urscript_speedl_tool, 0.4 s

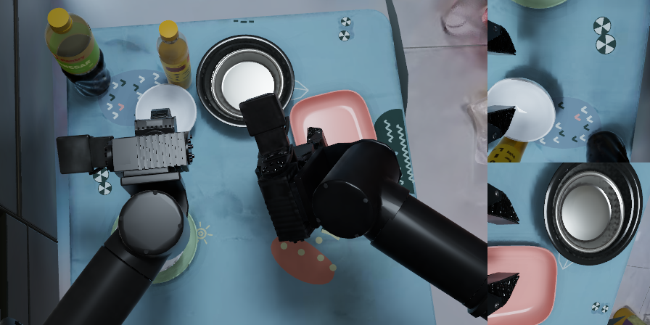R 78 1096 322, 9 82 57, 94 -27 23, 26. L -121 1090 320, -3 94 34, -8 -34 94, 24. Camera 1158, 0 97 25, 100 0 0

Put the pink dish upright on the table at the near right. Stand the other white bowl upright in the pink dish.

speedl(in_tool([-0.017, 0.000, 0.067, 0.00, -0.01, 0.00]), a=5) # right
rq_move(173) # right
speedl(in_tool([-0.002, -0.004, 0.060, 0.00, -0.01, 0.00]), a=5) # left
rq_move(177) # left
